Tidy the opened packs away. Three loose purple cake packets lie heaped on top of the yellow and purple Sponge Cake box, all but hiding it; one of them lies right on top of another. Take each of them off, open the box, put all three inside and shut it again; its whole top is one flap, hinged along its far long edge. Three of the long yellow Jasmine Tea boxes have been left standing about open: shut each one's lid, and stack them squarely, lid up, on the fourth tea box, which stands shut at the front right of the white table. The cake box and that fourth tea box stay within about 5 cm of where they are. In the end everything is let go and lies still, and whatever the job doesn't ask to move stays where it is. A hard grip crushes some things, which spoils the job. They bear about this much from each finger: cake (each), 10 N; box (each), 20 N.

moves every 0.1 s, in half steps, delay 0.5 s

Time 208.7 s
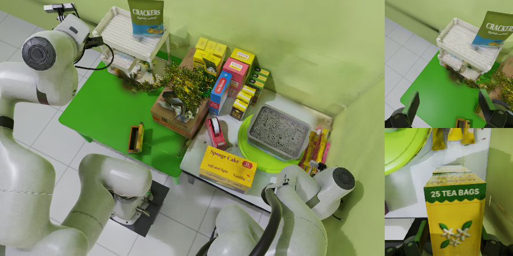C567 R612778288499600499590500457077e532649226 L411677402488571570599500517091e413672244

R502496499
hold
hold
R497478497
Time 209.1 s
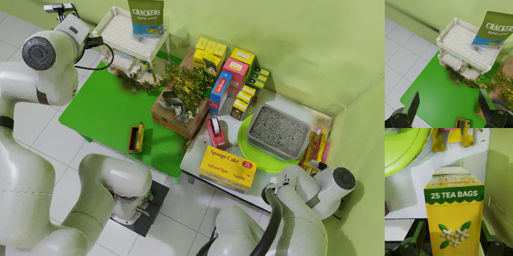C567 R613777288500600500590500457080e532649226 L411677402488571570599500517091e413672244

R497454497
R494418500
R489390504
R465400526
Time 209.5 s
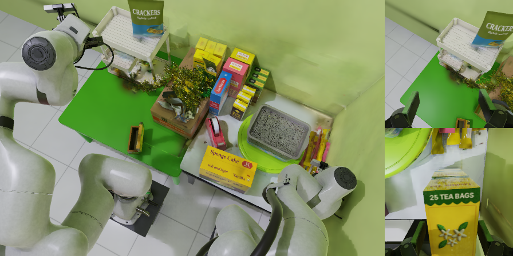C567 R613776289500600500591500458080e532649226 L411677402488571570599500517091e413672244

R442422544
R421448558
R435472544
R435482544
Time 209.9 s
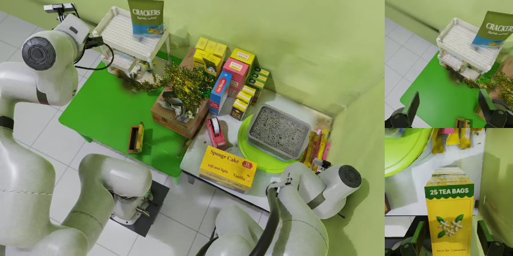C567 R614769289499600499591500459080e529651223 L411677402488571570599500517091e413672244

R432486545498506501500
R422486553
R435486544
R430488542498504501460
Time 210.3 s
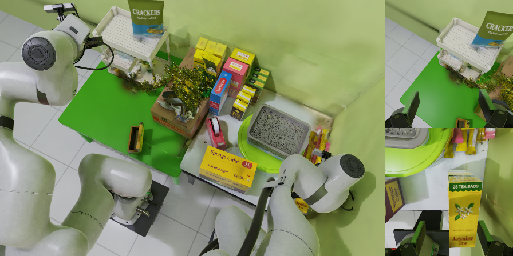C567 R607758296500600500592500461080e524654217 L411677402488571570599500517091e413672244

R426488541499504503460
R415490547499504503460
R431492537498504501460
R426496535498504501460
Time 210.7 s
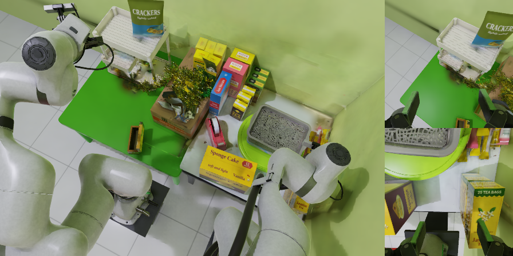C567 R599757302501600500592500462080e524655215 L411677402488571570599500517091e413672244

R420498533498504501460
R408500535498504501460
R424500525498504501469
R423502523496504501478
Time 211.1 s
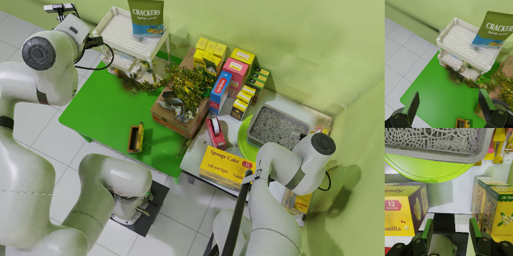C567 R590755309500600500593500464054e524656213 L411677402488571570599500517091e413672244

R419506524496504501488
R408508529496502501500
R425506522
R424508525
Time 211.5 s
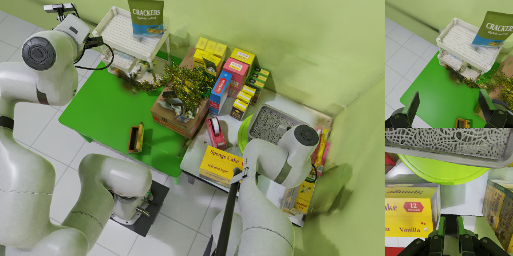C567 R579755315500600501594500466017e526656211 L411677402488571570599500517091e413672244

R421510528498504501500
R410512534498502501500
R426512530
R426512535498502501500
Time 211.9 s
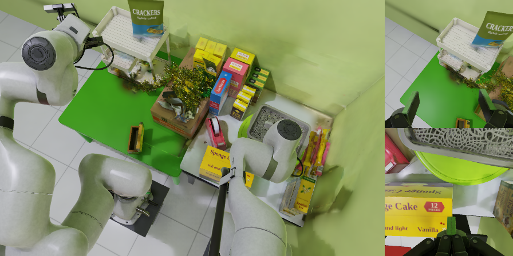C567 R567756319501600500595500469000e527657210 L411677402488571570599500517091e413672244

R423514540
R413516546499502503500
R427516539
R423518540
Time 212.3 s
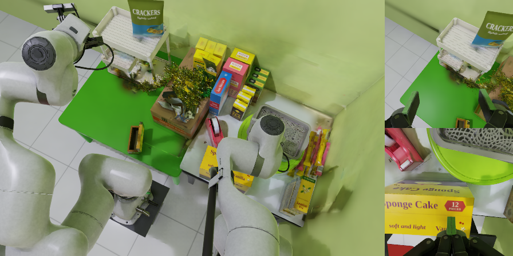C567 R557756322500600500596500471000e528656210 L411677402488571570599500517091e413672244

R419518541500504500500
R408518546500502500500
R424516537
R420518537499502503500
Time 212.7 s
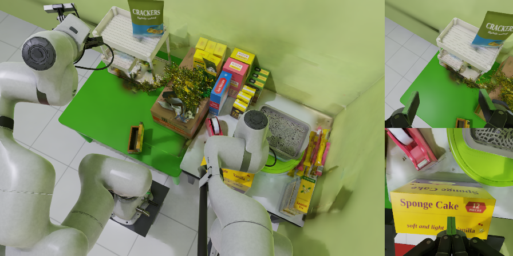C567 R546756326500600500596499473000e530655213 L411677402488571570599500517091e413672244

R417518540
R408520544499502503500
R422518536
R417522536499502503500
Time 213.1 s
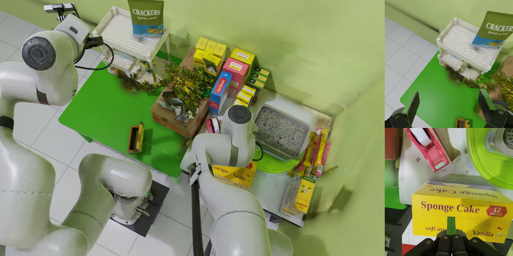C567 R536757331501600500597499476000e531652217 L411677402488571570599500517091e413672244

R414524537
R404524541499502503500
R420522533
R419524533499502503500
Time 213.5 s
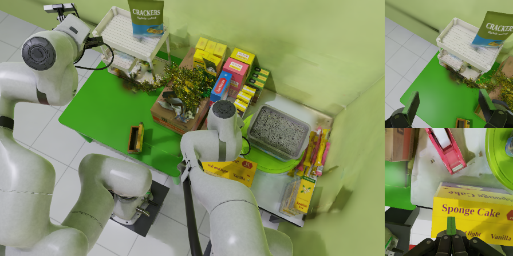C567 R524758336501600500598499479000e532650224 L411677402488571570599500517091e413672244

R417526536500500500500
R408530539500500500500
R425526533
R420528533498500501500
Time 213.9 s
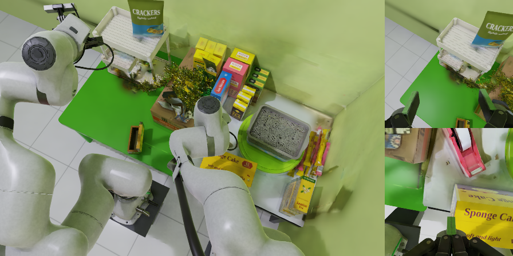C567 R512760340501600500598499481000e533648231 L411677402488571570599500517091e413672244

R419530535
R408532539499500503500
R425530533
R420532533497500503500
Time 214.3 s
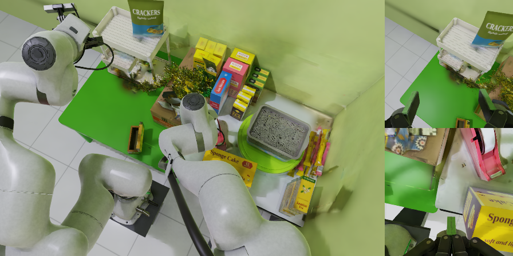C567 R503762344501600500599499483000e533647239 L411677402488571570599500517091e413672244

R419534535499500503500
R405536536499500503500
R419530529
R413532529498500505500
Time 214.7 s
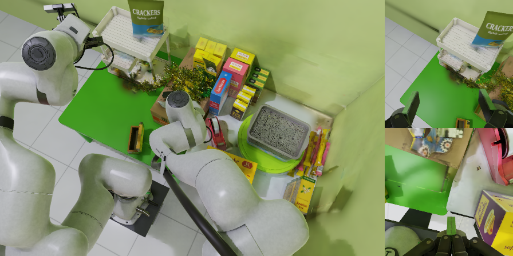C567 R490765348501600500599499487000e535646250 L411677402488571570599500517091e413672244

R409532531498500507500
R396534529498498505500
R407530520497500508500
R407538520496500506500
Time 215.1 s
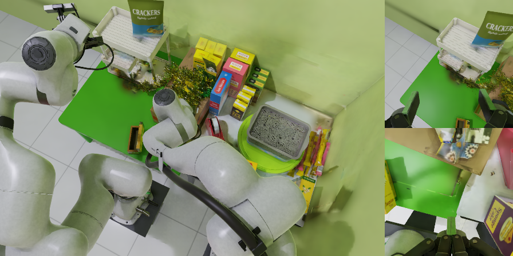C567 R481768352503600500599497490000e537647262 L411677402488571570599500517091e413672244

R410542523495502504500
R410546523497502503500
R415552519
R428556514494504502500
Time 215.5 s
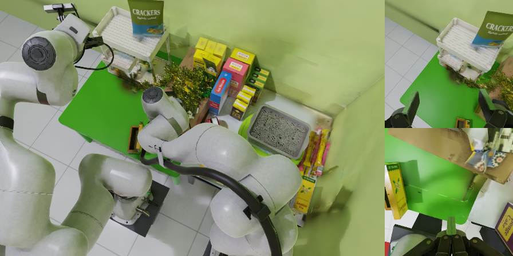C567 R472771355502600501600498493000e539650273 L411677402488571570599500517091e413672244

R442552511496504501500
R452546510496504501500
R462534506498506501500
R467526504498506501500
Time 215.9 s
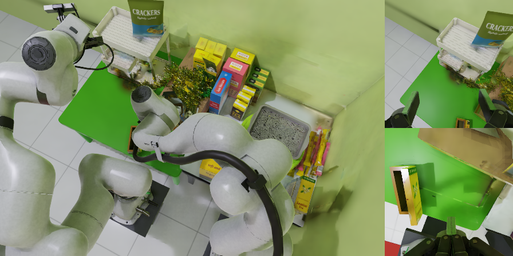C567 R459776359501600501600500496000e538656286 L411677402488571570599500517091e413672244

R471522503498506501500
R473520502498506501500
R474522499500506500500
R476522499500506500500
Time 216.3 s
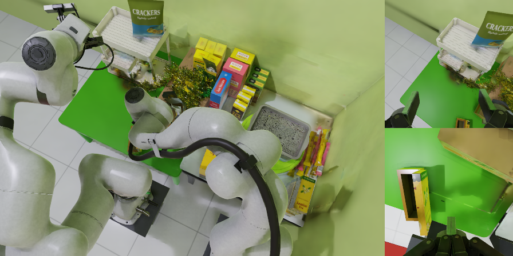C567 R453783361500600500600500497000e535662294 L411677402488571570599500517091e413672244

R476522499500506500500
R476520499498506501500
R480514497498506501500
R481510496498506501500
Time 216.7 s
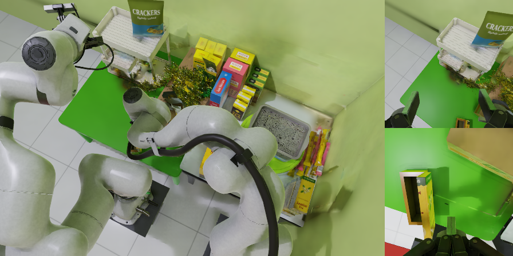C567 R451785362500600500600500497000e534664296 L411677402488571570599500517091e413672244

R486506497500506500500
R488506496
R489504494
R489504494500506500500
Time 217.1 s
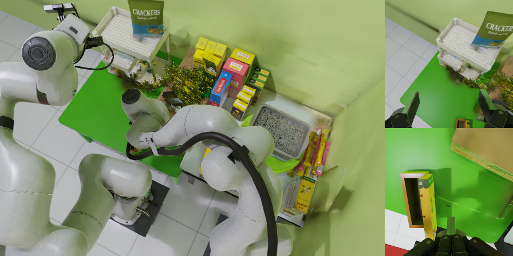C567 R450788363500600499600500497000e533666298 L411677402488571570599500517091e413672244

R489504494
R492504497
R497502499
hold
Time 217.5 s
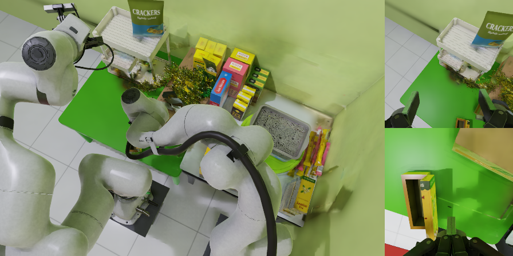C567 R449788363500600499600500497000e533666299 L411677402488571570599500517091e413672244

hold
hold
hold
hold
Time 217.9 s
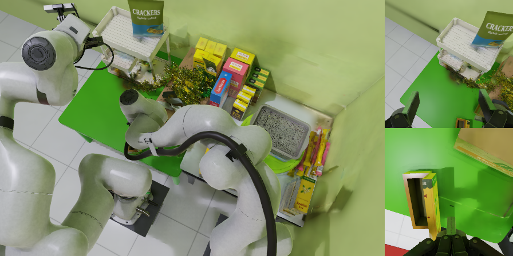C567 R448789362500600499600500495000e532667299 L411677402488571570599500517091e413672244

R502506499500500494500
R500512500499500485500
R499526498497500471500
R495534498498500460500
R489540500497500458500
R486540503497500458500
R477530507497500469500
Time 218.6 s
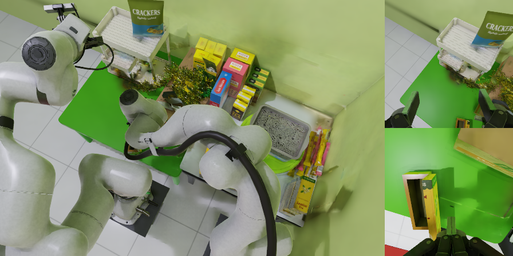C567 R448789362502600500600498495000e530668300 L411677402488571570599500517091e413672244

R467518508497502480500
R459498509496502491500
R459484509498502494500
R458484508497500499500
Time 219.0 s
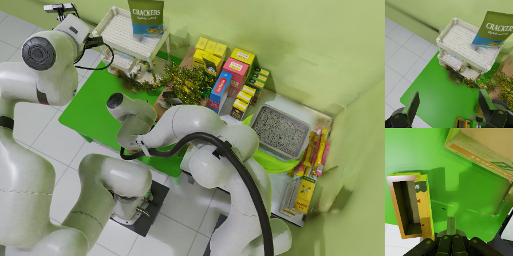C567 R449794361522597499597478495000e523673302 L411677402488571570599500517091e413672244

R459490505497500503500
R461500500498500511500
R465506498498500516500
R464510496496500523500
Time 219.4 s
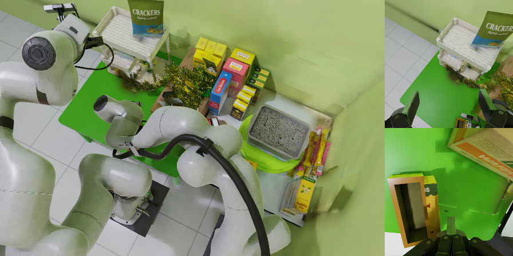C567 R444795362530595499595470495000e516679304 L411677402488571570599500517091e413672244

R464512495495500527500
R467516491495500532500
R472518487495500532500
R475522484495498532500
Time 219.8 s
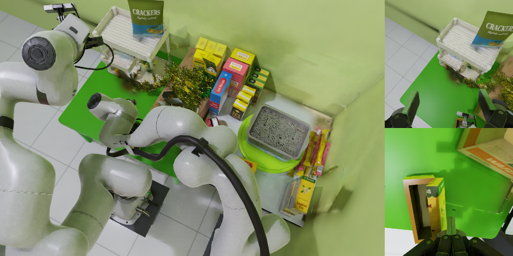C567 R439793363528596500596472495000e514681304 L411677402488571570599500517091e413672244

R476522481495498532500
R483514479494498524500
R488514479494496519500
R488512479495496515500
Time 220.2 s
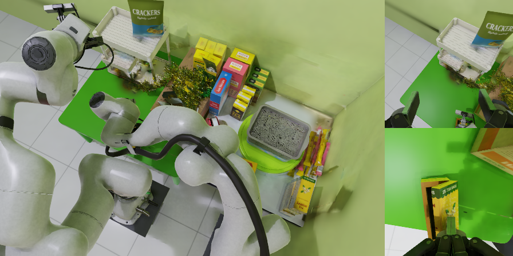C567 R434795365518598501598482494000e515681305 L411677402488571570599500517091e413672244

R488514479495496515500
R488516481494496513500
R489518483495496510500
R490518485495496508500
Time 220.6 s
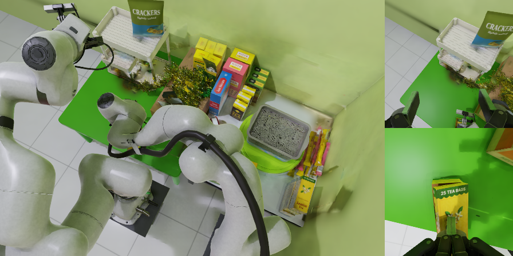C567 R430798366506600501600494493000e518681307 L411677402488571570599500517091e413672244

R492514486494496507500
R493510488496496506500
R494504490496496506500
R494504490496496506500
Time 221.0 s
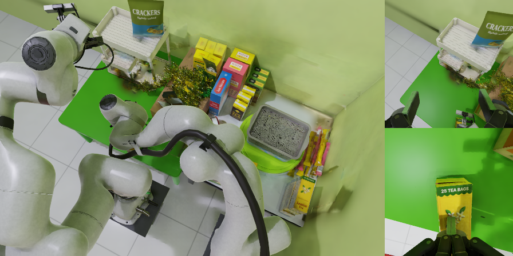C567 R429800365503600501600497493000e518682307 L411677402488571570599500517091e413672244

R494504490496496506500
R494504490496496506500
R494504490496496506500
R496504491498498505500
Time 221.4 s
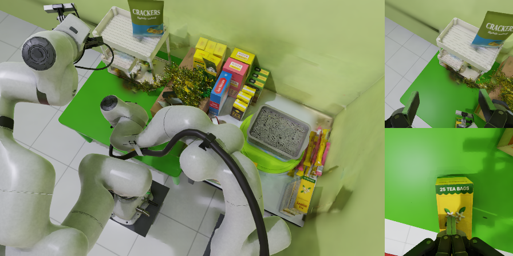C567 R429801364503600501600497493000e518682308 L411677402488571570599500517091e413672244

R501504491
R503504492
R503504492
R503504492
R503504492
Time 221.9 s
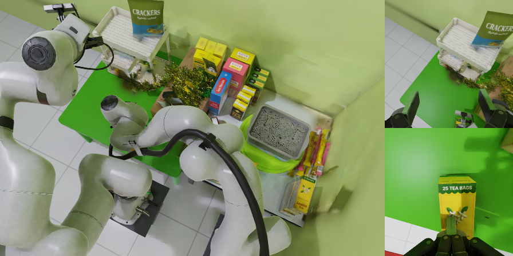C567 R427801364501600500600499495000e518682308 L411677402488571570599500517091e413672244

R503504492
R503504492
R503504492
R503504492
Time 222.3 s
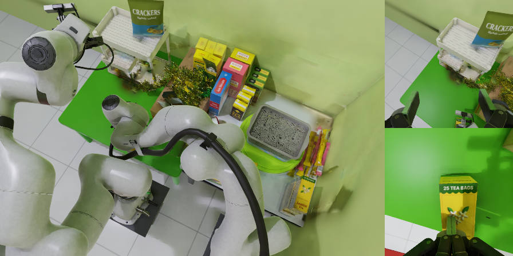C567 R428801364500600500600500495000e519682308 L411677402488571570599500517091e413672244

R503504492
R503496492
R503488492
R505488492499500498540
R508488493499500498540
R511490496499500498540
R516490496501500497540
R519490499501500497540
R522490500501500497540
R522488500503500497540
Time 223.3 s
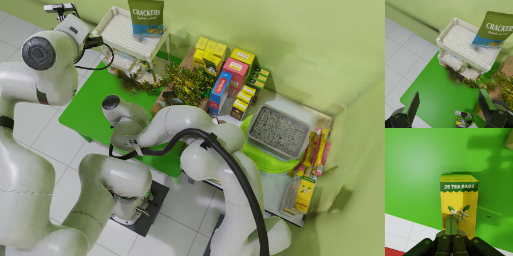C567 R427801363499600499600501495007e519682308 L411677402488571570599500517091e413672244

R522486500503500497540
R518498502503500497536
R514510503503500497527
R510522505504500499518
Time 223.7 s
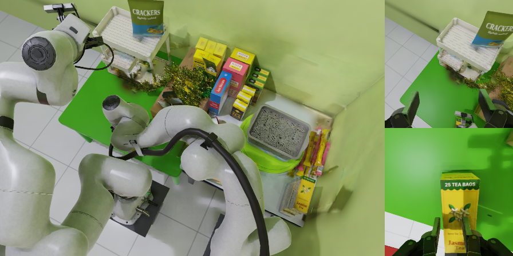C567 R427802363499600498600501495047e519682308 L411677402488571570599500517091e413672244

R507532508506500498509
R506536510
R503534514505500496500
R501526515507500495500
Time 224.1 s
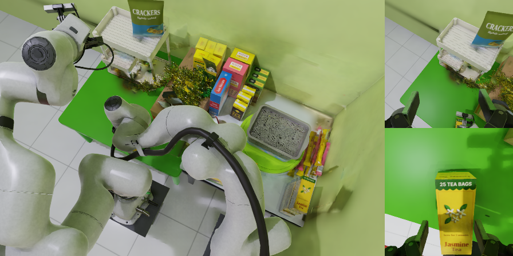C567 R429803362499600497600501495082e520682308 L411677402488571570599500517091e413672244

R498516516507500495500
R496506519509500496500
R495498521509500496500
R497494520509500496464
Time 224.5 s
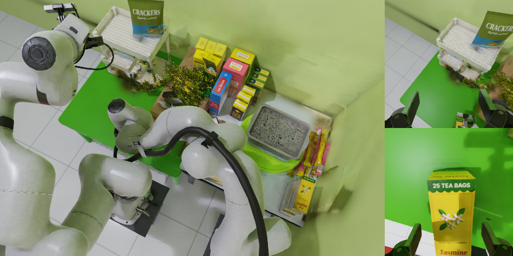C567 R430809361498600496600501495091e519684309 L411677402488571570599500517091e413672244

R497494520509500495464
R499494520509500495466
R499494520509500495476
R498494518507502495485
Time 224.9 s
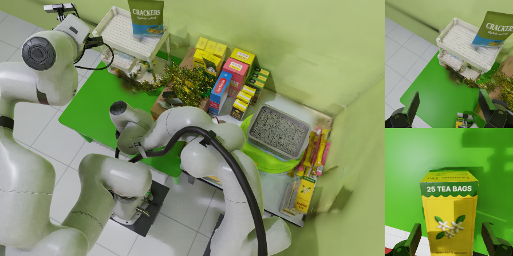C567 R430812360498600496600501495091e519685310 L411677402488571570599500517091e413672244

R497492514505502496494
R499494509
R501496504
R504498500
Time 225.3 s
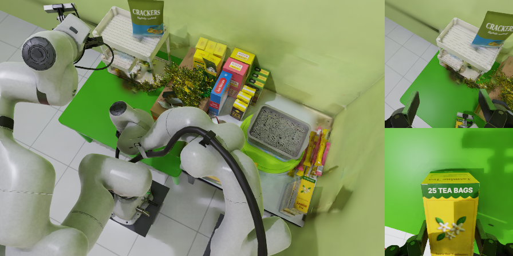C567 R430812361499600497600501496065e519685310 L411677402488571570599500517091e413672244

R506498498
R506498498
R503498497
hold
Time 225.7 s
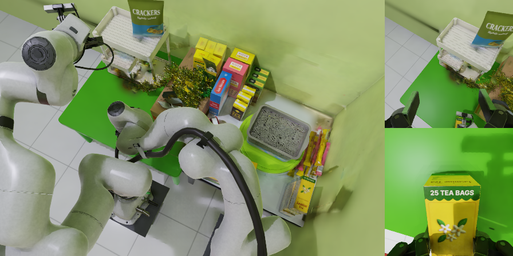C567 R429811363499600500600501496055e517686309 L411677402488571570599500517091e413672244

hold
hold
R499482498
R499464498
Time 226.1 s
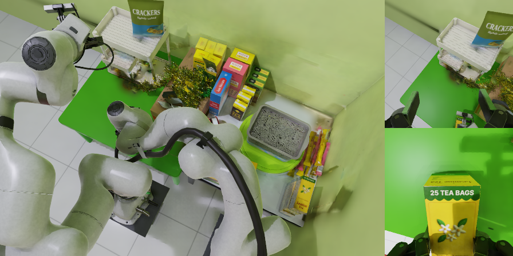C567 R430811363501600500600499495055e517686309 L411677402488571570599500517091e413672244

R503442497
R509424495
R520398490
R532378488
R545364483
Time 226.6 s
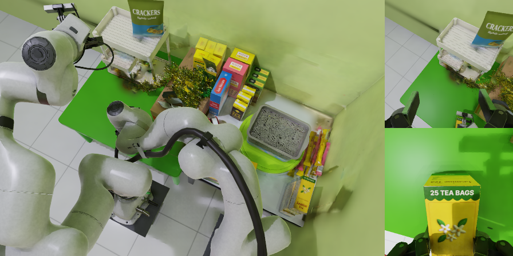C567 R430811363501600500600499495055e517685309 L411677402488571570599500517091e413672244

R554358479
R555370477
R555386475496496501500
R542430475496494501500
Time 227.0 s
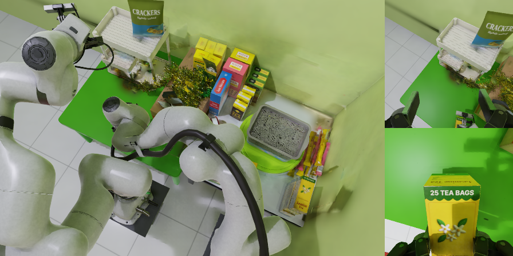C567 R429799364501600501600499493055e519679306 L411677402488571570599500517091e413672244

R532466477496494501500
R523494481496494501500
R517506483494494502500
R514506486495494504500
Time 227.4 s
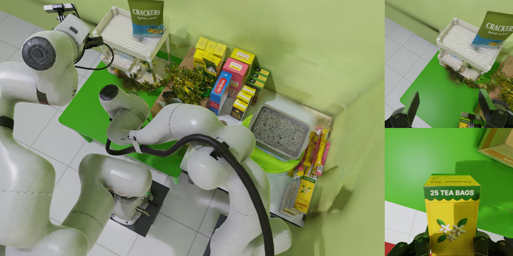C567 R434778364501600501600499492055e524670299 L411677402488571570599500517091e413672244

R513502489495496504500
R510498494498496505500
R506496498
R499496498
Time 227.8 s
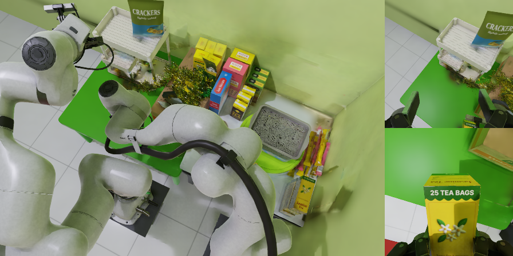C567 R436773363502600501600498493055e526666296 L411677402488571570599500517091e413672244

R496498500
R494500500
R494502502
R497502503
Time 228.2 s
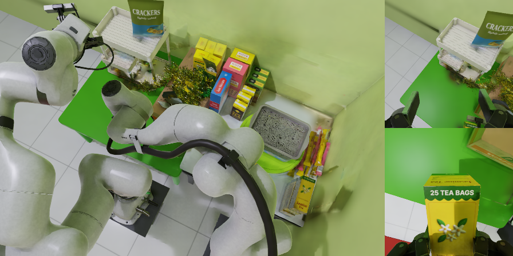C567 R438774361501600498600499495055e527665295 L411677402488571570599500517091e413672244

hold
hold
hold
hold
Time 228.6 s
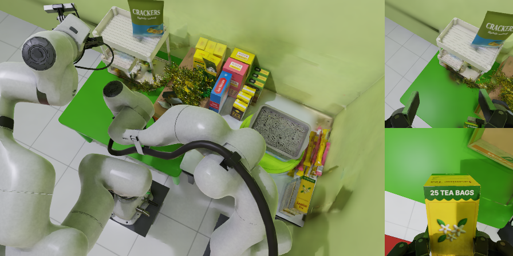C567 R438773361500600499600500495055e528664295 L411677402488571570599500517091e413672244

hold
R518490497
R538480492499504498500
R563466487
R582454479501504497500
R592446471
R574458474
R575460471504502499500
